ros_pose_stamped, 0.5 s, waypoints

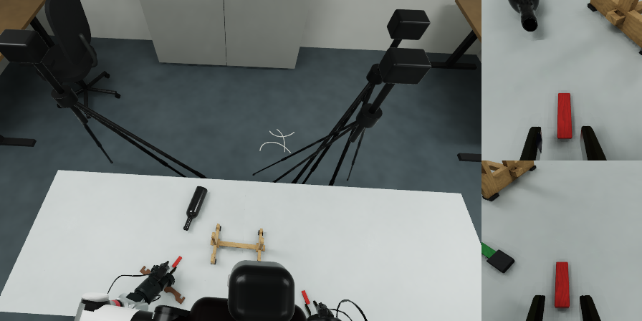R 105 -302 44, 82 33 -47, 37 -93 0, 31. L 227 367 45, 77 -43 -46, -49 -87 0, 32. Camera 72 29 1395, 50 2 -87, 7 -100 1
right_pose: {position: {x: 0.1050, y: -0.3022, z: 0.0438}, orientation: {x: -0.842, y: -0.163, z: -0.505, w: 0.098}}
right_gripper: {position: 0.0310}
left_pose: {position: {x: 0.2272, y: 0.3665, z: 0.0449}, orientation: {x: 0.829, y: -0.214, z: 0.501, w: 0.130}}
left_gripper: {position: 0.0315}

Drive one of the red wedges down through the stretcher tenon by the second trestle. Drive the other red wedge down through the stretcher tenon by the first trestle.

right_pose: {position: {x: 0.1178, y: -0.2968, z: 0.0176}, orientation: {x: -0.842, y: -0.159, z: -0.507, w: 0.096}}
right_gripper: {position: 0.0000}
left_pose: {position: {x: 0.2360, y: 0.3605, z: 0.0172}, orientation: {x: 0.831, y: -0.216, z: 0.497, w: 0.128}}
left_gripper: {position: 0.0000}
